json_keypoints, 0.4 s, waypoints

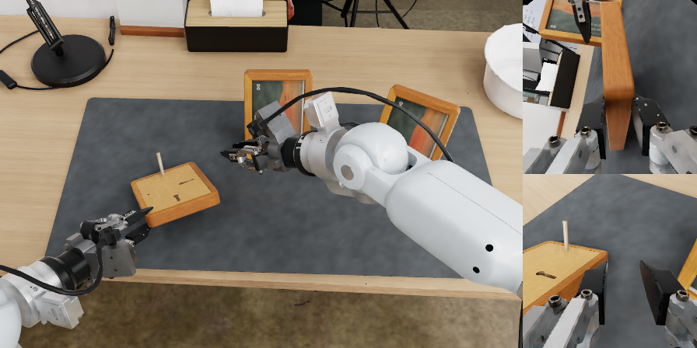R 708 85 86, 46 71 -53, 72 -65 -24, 30. L 567 206 88, 78 -54 -31, -49 -22 -84, 21. Camera 78 17 841, 61 2 -79, 3 -100 0
{"right": {"points": [652.6, -0.4, 149.4, 690.1, 101.0, 91.8, 725.9, 68.9, 79.8]}, "left": {"points": [473.0, 271.6, 124.9, 556.6, 201.8, 70.3, 576.9, 211.1, 105.3]}}

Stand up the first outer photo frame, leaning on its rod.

{"right": {"points": [652.2, 0.1, 147.7, 689.3, 101.5, 89.8, 725.3, 69.3, 77.9]}, "left": {"points": [541.5, 305.1, 194.1, 601.5, 224.9, 125.8, 628.0, 237.1, 143.2]}}
